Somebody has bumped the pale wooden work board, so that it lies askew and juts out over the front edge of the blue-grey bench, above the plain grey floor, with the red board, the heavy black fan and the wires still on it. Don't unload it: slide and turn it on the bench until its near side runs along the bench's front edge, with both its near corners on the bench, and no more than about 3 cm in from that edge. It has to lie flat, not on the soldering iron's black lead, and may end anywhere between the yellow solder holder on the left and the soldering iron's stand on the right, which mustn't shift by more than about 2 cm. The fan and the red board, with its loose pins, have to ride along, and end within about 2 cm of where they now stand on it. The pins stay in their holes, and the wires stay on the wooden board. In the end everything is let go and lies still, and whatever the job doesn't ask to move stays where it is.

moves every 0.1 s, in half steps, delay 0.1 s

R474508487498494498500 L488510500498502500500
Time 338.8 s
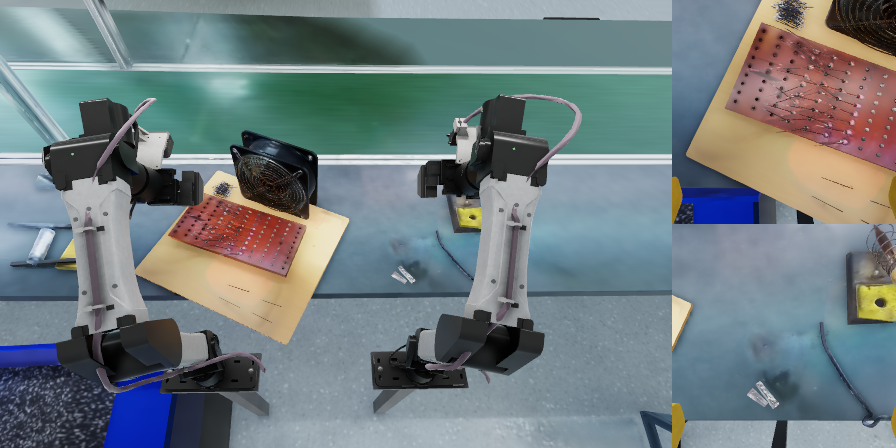C557 R560644364498587549600502501094 L423645359498589546600501503094

R450518473495486493500 L475522502494506499500
R432522461496482491500 L465530502492508499500
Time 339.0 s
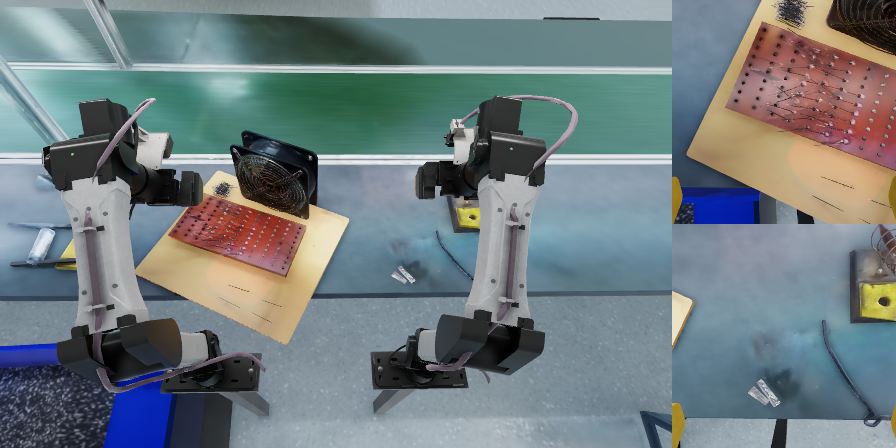C557 R556646362496589546600502506094 L421646358497589545600501504094

R457504468501492492500 L477522506494510497500
R461504466501494492500 L480524507494512497500
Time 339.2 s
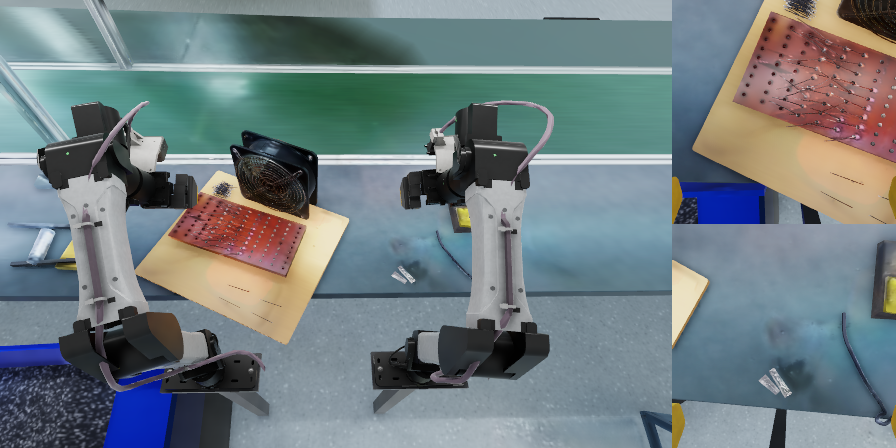C557 R550648359494589544599500513094 L418649358498591542600501503094

R454514465499494492500 L479526506497512495500
R439524458498488489500 L473532505495514495500
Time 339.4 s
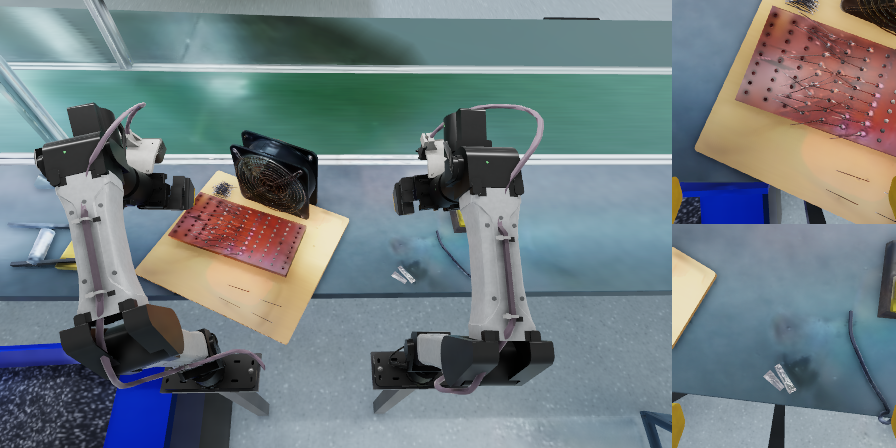C557 R546649357494590543598498517094 L416650358499591541600501502094

R463512469499496492500 L482524507497512495500
R467512471501498492500 L482524507496514497500
